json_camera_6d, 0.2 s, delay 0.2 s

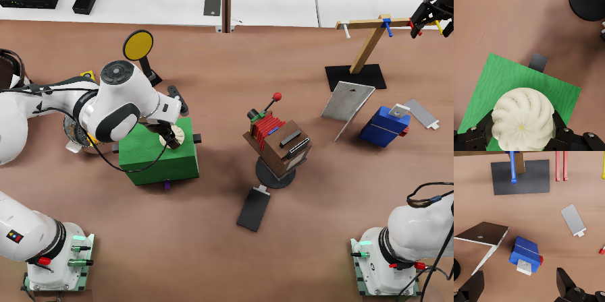R 583 -334 907, 0 50 87, 100 -5 2, 90. L -172 -45 981, 16 33 93, 50 79 -37, 68. Camera 1105, 1 -42 -91
{"right": {"position": [0.583, -0.334, 0.907], "rotation": [-0.051, -0.867, 0.495, 0.999, -0.045, 0.024], "gripper": 0.090}, "left": {"position": [-0.172, -0.045, 0.981], "rotation": [0.852, -0.523, 0.037, 0.498, 0.786, -0.367], "gripper": 0.068}}

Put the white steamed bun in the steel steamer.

{"right": {"position": [0.566, -0.319, 0.917], "rotation": [-0.275, -0.842, 0.464, 0.961, -0.243, 0.129], "gripper": 0.090}, "left": {"position": [-0.216, -0.080, 0.966], "rotation": [0.906, -0.424, -0.024, 0.383, 0.840, -0.384], "gripper": 0.028}}
